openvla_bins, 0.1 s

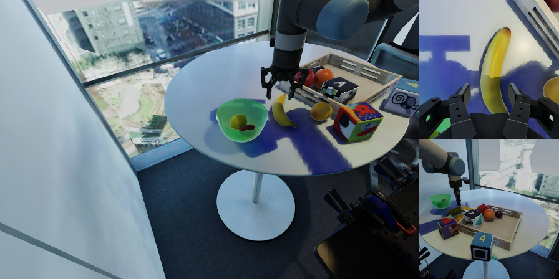R 227 -147 650, 9 69 72, 98 5 -18, 54. Camera 463, -9 -69 -72

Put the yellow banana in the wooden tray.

128 131 131 128 128 128 161
